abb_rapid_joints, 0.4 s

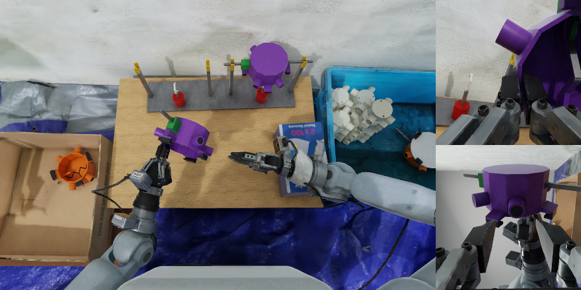R joints -5 30 -83 96 128 -15 -59, 343 -29 404, 19 97 15, 6 14 -99, 42. L joints 98 -52 -8 -115 -35 -36 -8, 389 149 405, 95 -28 14, -31 -88 35, 4. Camera 143 1 1184, 28 1 -96, 0 -100 -2
T_ROB_R: MoveAbsJ [-5.4,30.3,-83.0,96.0,128.0,-14.5,-59.2], vmax, fine, tool0;
T_ROB_R: g_MoveTo 42.2;
T_ROB_L: MoveAbsJ [97.8,-51.7,-8.0,-115.4,-35.4,-35.9,-8.2], vmax, fine, tool0;
T_ROB_L: g_MoveTo 3.5;

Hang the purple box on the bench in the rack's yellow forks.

T_ROB_R: MoveAbsJ [-5.5,30.2,-83.0,96.1,128.0,-14.5,-59.2], vmax, fine, tool0;
T_ROB_R: g_MoveTo 43.0;
T_ROB_L: MoveAbsJ [97.5,-52.6,-8.1,-114.4,-35.2,-37.3,-7.4], vmax, fine, tool0;
T_ROB_L: g_MoveTo 0.0;
